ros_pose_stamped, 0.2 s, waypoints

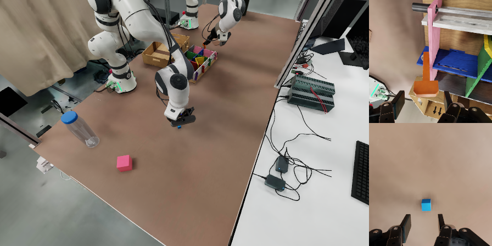R 534 -673 88, -13 14 -98, -70 -72 0, 46. L 363 72 161, -63 26 -73, -7 -96 -28, 64. Camera 852 -1152 858, -30 50 -81, 88 48 -2
right_pose: {position: {x: 0.5344, y: -0.6729, z: 0.0876}, orientation: {x: -0.923, y: 0.373, z: 0.088, w: 0.038}}
right_gripper: {position: 0.0461}
left_pose: {position: {x: 0.3632, y: 0.0725, z: 0.1609}, orientation: {x: -0.930, y: -0.014, z: 0.337, w: 0.144}}
left_gripper: {position: 0.0642}

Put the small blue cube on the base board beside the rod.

right_pose: {position: {x: 0.5327, y: -0.6708, z: 0.0719}, orientation: {x: -0.923, y: 0.373, z: 0.088, w: 0.038}}
right_gripper: {position: 0.0460}
left_pose: {position: {x: 0.3635, y: 0.0724, z: 0.1610}, orientation: {x: -0.930, y: -0.014, z: 0.337, w: 0.144}}
